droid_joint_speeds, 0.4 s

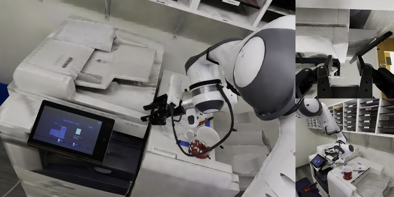R joints -3 19 4 -130 70 127 36, 515 161 64, 6 77 -64, -100 6 -2, 53. Camera -75 240 727, 71 -9 -70, 9 -97 21

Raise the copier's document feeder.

[0.01, 0.06, 0.02, 0.02, 0.04, 0.04, -0.04, 0.39]
